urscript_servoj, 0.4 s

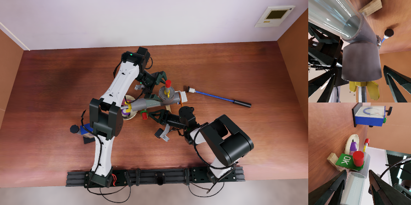R joints 28 106 22 65 -39 -109, 277 24 88, 34 91 -24, -3 27 96, 42. L joints -22 133 122 -82 50 -86, 363 -36 163, -31 -70 -64, 91 -41 1, 91. Camera 37 15 903, 35 0 -94, -4 -100 -1
servoj([0.4914, 1.8497, 0.3918, 1.1347, -0.6865, -1.9048]) # right
rq_move(138) # right
servoj([-0.3899, 2.3241, 2.1304, -1.4297, 0.8748, -1.5052]) # left
rq_move(1) # left

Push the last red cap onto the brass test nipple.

servoj([0.4958, 1.8282, 0.3518, 1.1454, -0.7272, -1.9101]) # right
rq_move(137) # right
servoj([-0.3536, 2.3552, 2.2169, -1.5171, 0.8656, -1.4423]) # left
rq_move(2) # left
